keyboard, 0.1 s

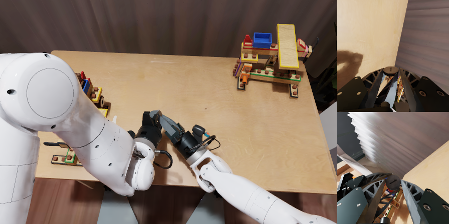R -22 678 340, -67 -19 72, 28 83 48, 35. L -29 675 339, 25 47 85, -12 -85 51, 36. Camera 829, 0 88 47, 100 0 0

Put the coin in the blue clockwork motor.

R> z14 L> r1 w1 x36
